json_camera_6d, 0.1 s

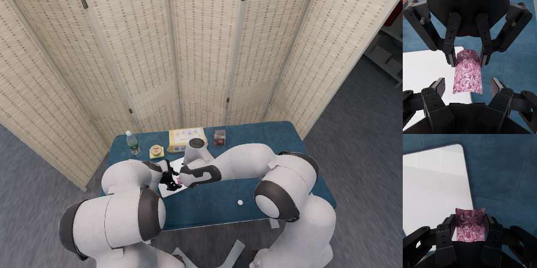R -76 254 1079, -17 65 74, 28 75 -60, 44. L -128 258 1059, 61 35 71, 28 74 -61, 68. Camera 1121, 0 -63 -78
{"right": {"position": [-0.076, 0.254, 1.079], "rotation": [0.945, -0.104, 0.309, 0.278, 0.750, -0.601], "gripper": 0.044}, "left": {"position": [-0.128, 0.258, 1.059], "rotation": [0.737, -0.573, -0.359, 0.282, 0.743, -0.607], "gripper": 0.068}}

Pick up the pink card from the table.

{"right": {"position": [-0.076, 0.254, 1.079], "rotation": [0.945, -0.103, 0.309, 0.278, 0.750, -0.600], "gripper": 0.044}, "left": {"position": [-0.126, 0.259, 1.063], "rotation": [0.737, -0.572, -0.359, 0.284, 0.745, -0.604], "gripper": 0.068}}
